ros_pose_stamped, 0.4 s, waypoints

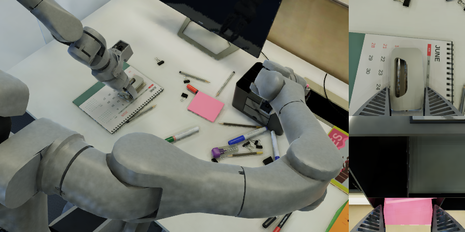R 715 -355 113, 70 -14 -70, 20 98 0, 72. L 485 132 28, 35 -3 -94, -10 -99 0, 51. Camera -159 -395 1074, 50 27 -82, 48 -88 1
right_pose: {position: {x: 0.7150, y: -0.3549, z: 0.1133}, orientation: {x: 0.091, y: 0.917, z: -0.038, w: 0.387}}
right_gripper: {position: 0.0716}
left_pose: {position: {x: 0.4851, y: 0.1320, z: 0.0281}, orientation: {x: 0.983, y: -0.051, z: 0.177, w: 0.008}}
left_gripper: {position: 0.0509}

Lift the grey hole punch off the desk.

right_pose: {position: {x: 0.7150, y: -0.3549, z: 0.1133}, orientation: {x: 0.090, y: 0.916, z: -0.038, w: 0.388}}
right_gripper: {position: 0.0866}
left_pose: {position: {x: 0.4847, y: 0.1321, z: 0.0578}, orientation: {x: 0.982, y: -0.057, z: 0.177, w: 0.011}}
left_gripper: {position: 0.0319}
